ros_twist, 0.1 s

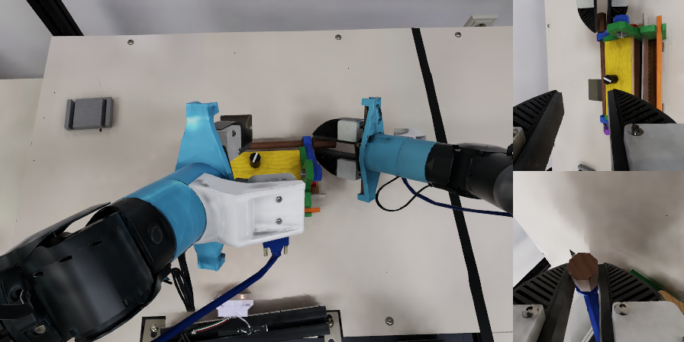R 360 -153 48, 45 66 -60, -79 -2 -61, 20. L 259 -20 220, 55 -35 -76, -81 1 -59, 39. Camera 105 -31 619, 34 -1 -94, -3 -100 0

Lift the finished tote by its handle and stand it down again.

right_twist: {linear: {x: 0.019, y: -0.001, z: 0.067}, angular: {x: 0.01, y: -0.16, z: -0.01}}
right_gripper: {position: 0.000}
left_twist: {linear: {x: 0.000, y: 0.000, z: 0.000}, angular: {x: 0.00, y: 0.00, z: 0.00}}
left_gripper: {position: 0.040}
